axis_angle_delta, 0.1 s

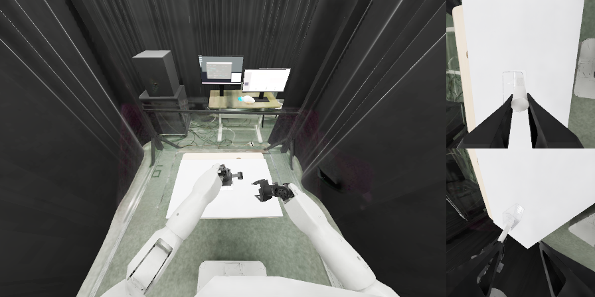R 496 -124 209, 39 52 -76, -80 -21 -56, 68. L 567 28 182, 22 -28 -94, -98 -3 -22, 24. Base. Camera 158 60 934, 69 1 -73, 1 -100 -1

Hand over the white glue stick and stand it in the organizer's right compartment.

right position: -0.1 0.0 0.0; gripper: 7.0
left position: 0.8 -0.2 -0.3; rotation: 0.70 0.71 0.01 6.1; gripper: 1.7
base: 0.0 0.0 0.0
